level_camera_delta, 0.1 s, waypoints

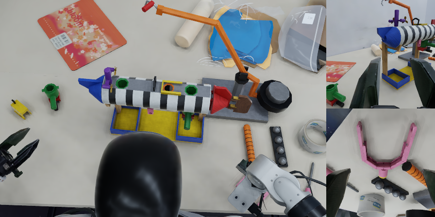R 237 829 272, 21 96 21, -70 0 72, 81. L -295 702 332, 71 -19 68, 69 0 -72, 33. Camera 893, 0 87 50, 100 0 0

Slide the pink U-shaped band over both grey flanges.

R500501501501499500501 L501501500500500500502
